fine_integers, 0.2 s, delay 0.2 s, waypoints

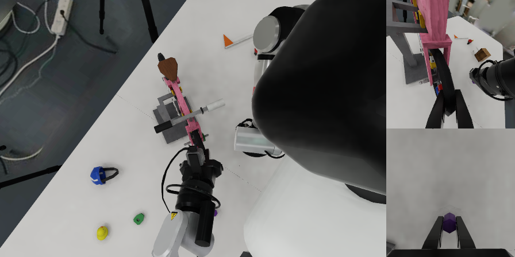R 82 -97 45, -1 -18 -98, -99 17 -2, 21. L 185 55 170, 35 -80 -48, -77 -54 34, 16. Camera 187 109 928, 9 -13 -99, -82 -57 0
8154,-9736,4543,19415,-23051,1979,2146,18467,5460,16996,20626,-8239,9365,1598

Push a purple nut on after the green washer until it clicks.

12047,-7885,7528,21352,-27396,-1508,0,18479,5460,16995,20644,-8340,9433,0
